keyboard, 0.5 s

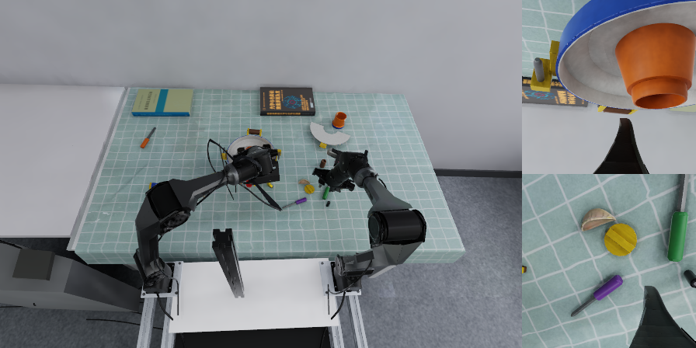R 247 857 477, -11 98 17, 92 16 -36, 32. L -15 770 559, -12 71 70, -99 0 -17, 58. Camera 968, 1 85 52, 100 -2 0

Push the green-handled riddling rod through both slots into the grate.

R> d8 f20 w2 e1 l5
